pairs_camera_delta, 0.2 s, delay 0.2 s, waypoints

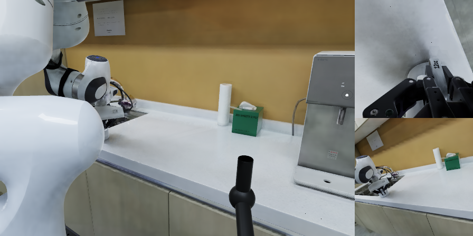R -330 63 1009, -16 78 60, -91 12 -40, 14. Camera 410, 0 -95 -30

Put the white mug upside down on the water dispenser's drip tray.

position x=+1 y=-1 z=-2 rotation rx=-0.4 ry=-0.1 rz=+0.1 grip=+23
